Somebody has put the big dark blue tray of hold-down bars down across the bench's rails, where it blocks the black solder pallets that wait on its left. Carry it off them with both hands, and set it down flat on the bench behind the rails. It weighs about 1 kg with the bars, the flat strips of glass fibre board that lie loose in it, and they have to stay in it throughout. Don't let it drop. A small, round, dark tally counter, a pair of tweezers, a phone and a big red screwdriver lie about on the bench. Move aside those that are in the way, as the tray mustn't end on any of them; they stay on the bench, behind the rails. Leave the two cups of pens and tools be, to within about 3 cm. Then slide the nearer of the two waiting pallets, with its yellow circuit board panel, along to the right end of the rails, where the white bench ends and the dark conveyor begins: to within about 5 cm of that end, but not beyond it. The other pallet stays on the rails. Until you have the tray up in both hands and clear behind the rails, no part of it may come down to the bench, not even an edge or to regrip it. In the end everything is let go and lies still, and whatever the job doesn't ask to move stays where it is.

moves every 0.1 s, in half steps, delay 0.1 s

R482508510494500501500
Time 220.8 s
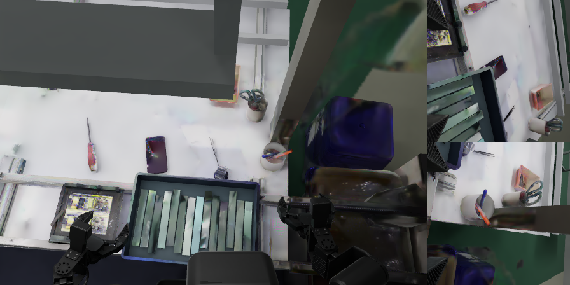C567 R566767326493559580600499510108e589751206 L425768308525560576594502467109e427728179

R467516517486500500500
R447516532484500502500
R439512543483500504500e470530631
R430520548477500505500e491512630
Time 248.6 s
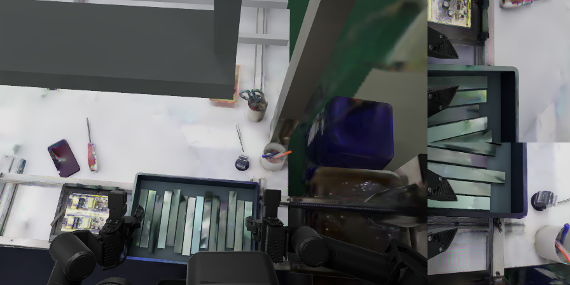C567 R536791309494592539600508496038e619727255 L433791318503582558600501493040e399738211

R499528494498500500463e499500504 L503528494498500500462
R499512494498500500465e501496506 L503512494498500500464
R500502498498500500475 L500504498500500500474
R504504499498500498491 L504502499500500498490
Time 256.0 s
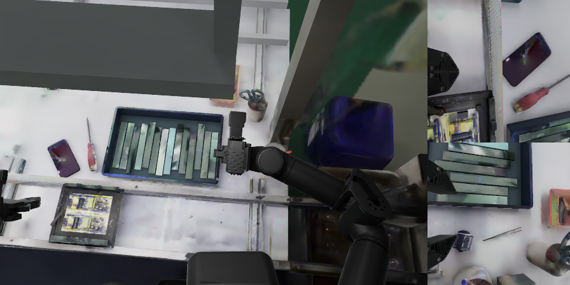C567 R513780362494592538600508495059e588715295 L355791323520589541598485485000e376707228

hold
hold
hold
hold
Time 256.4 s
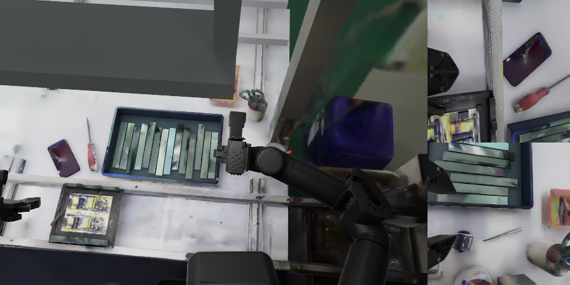C567 R513780362494592538600508495059e588715295 L355791323520589541598485485000e376707228

hold
hold
L500522500498500500500
L500546500
L506562499
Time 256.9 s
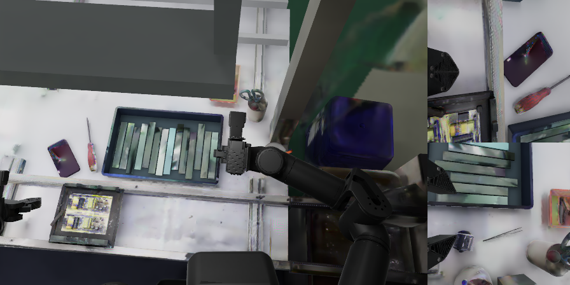C567 R513780362494592538600508495059e588715295 L355794323520589541598485485000e376707229

L512564498
L531542499498502498500
L543518496
L557504498
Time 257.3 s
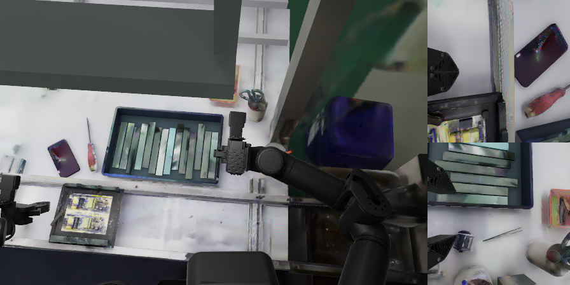C567 R513780362494592538600508495059e588715295 L359804323520590540598485484000e376710230

L563502495
L586500495
L604500491501502496500
L621498492501502494500
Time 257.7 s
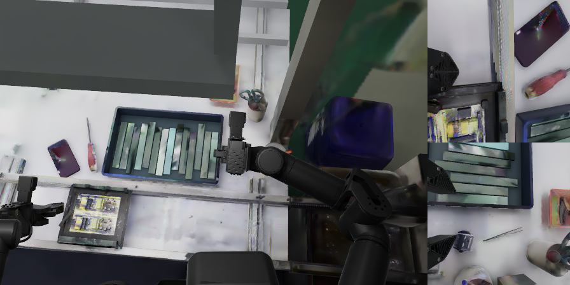C567 R513780362494592538600508495059e588715295 L372804322520590540598485485000e378714225

L621498492
L626496495501502494500
L628498493499504494500
L626498493501504496500
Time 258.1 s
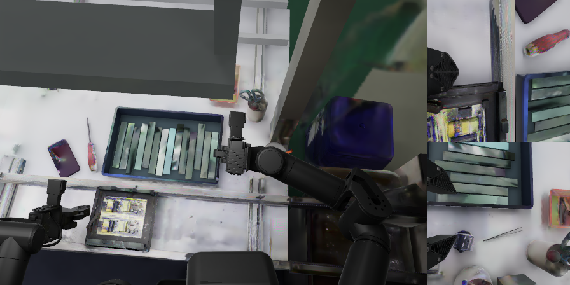C567 R513780362494592538600508495059e588715295 L395805320521589539597483485000e383721221

L626498493e539562498
L629498491501502494500e542562502
L632496494499504494500
L628498493499504496500
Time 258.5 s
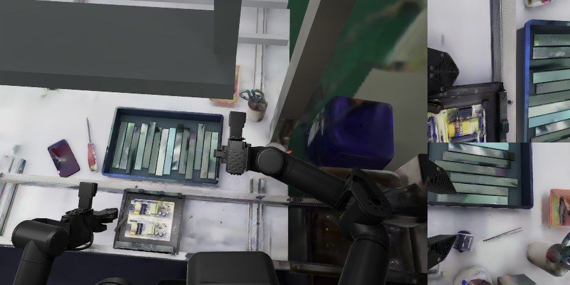C567 R513780362494592538600508495059e588715295 L419805317522589539597482485000e390732220

L628496495501504494500e530538515
L628496493501504494500e522528515
L625500488
L629500489501504494500
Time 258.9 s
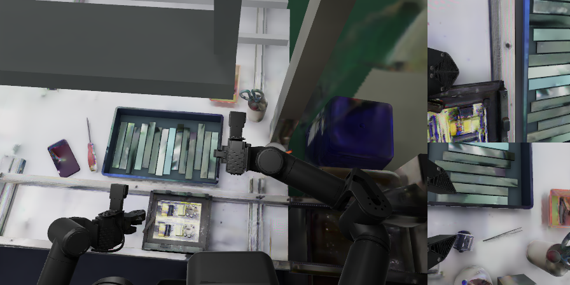C567 R513780362494592538600508495059e588715295 L442805316523589539597482484000e397741223

L633498490501504492500e541540522
L631498489499504494500e545538527
L631498487499504496500
L631496489499504496500
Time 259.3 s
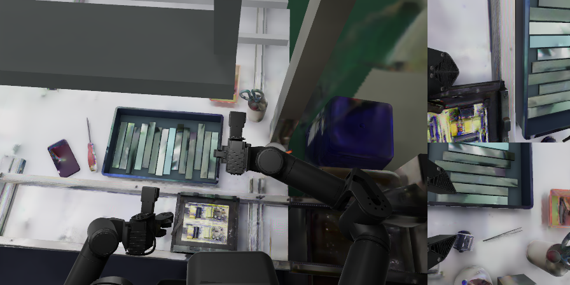C567 R513780362494592538600508495059e588715295 L466805314525589539597480483000e406749227

L629496489499504494500
L621498490501504494500
L611500488
L591500489
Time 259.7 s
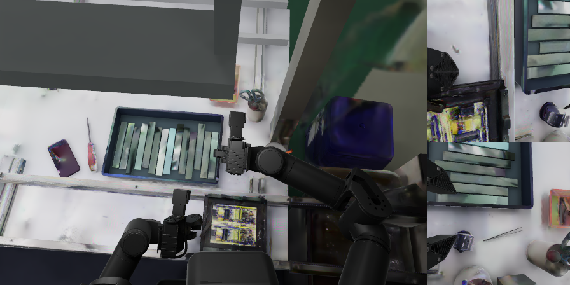C567 R513780362494592538600508495059e588715295 L489805313527588539596478482000e420757231

L576498491
L539500496
L519500497e499500510
Le491498509
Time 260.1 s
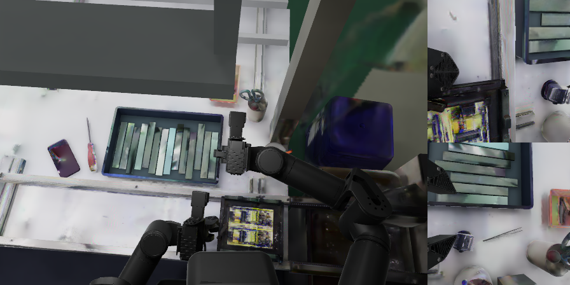C567 R513780362494592538600508495059e588715295 L500805311528588539596477482000e429760232

hold
hold
hold
L474492500
L445486502
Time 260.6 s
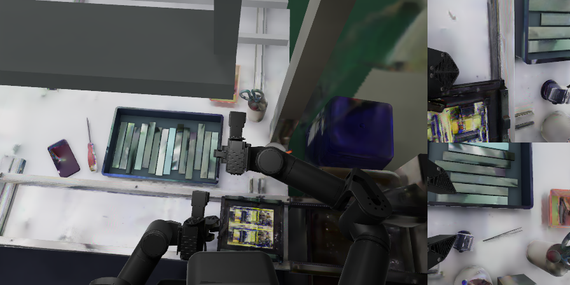C567 R513780362494592538600508495059e588715295 L500804311529588538595477481000e427759233

L422446511500498500514
L422412509500498500507
L431416516504498503525
L441438515504498503520e417458530
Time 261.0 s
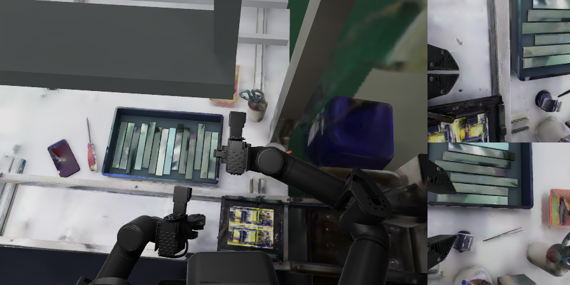C567 R513780362494592538600508495059e588715295 L487793311530588537595476481008e417756235

L450458511502500500537e413452525
L454470507504500503528
L467480505502500502531
L475484502500500500519e448460510
